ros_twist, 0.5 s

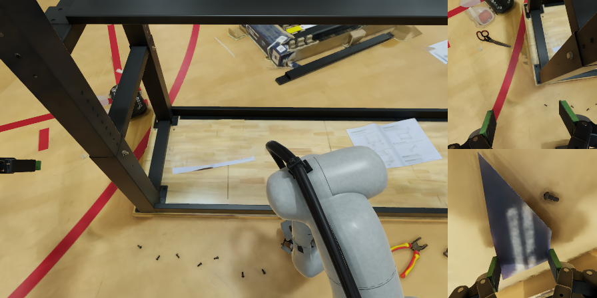R 328 -315 33, 7 -14 -99, 48 87 -9, 68. L 351 500 588, 48 -2 -88, -2 -100 1, 88. Camera 76 -5 1118, 53 2 -85, 2 -100 -1

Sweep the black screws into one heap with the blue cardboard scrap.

right_twist: {linear: {x: 0.001, y: 0.044, z: -0.023}, angular: {x: -0.01, y: -0.02, z: 0.16}}
right_gripper: {position: 0.054}
left_twist: {linear: {x: 0.000, y: 0.000, z: 0.000}, angular: {x: 0.00, y: 0.00, z: 0.00}}
left_gripper: {position: 0.088}
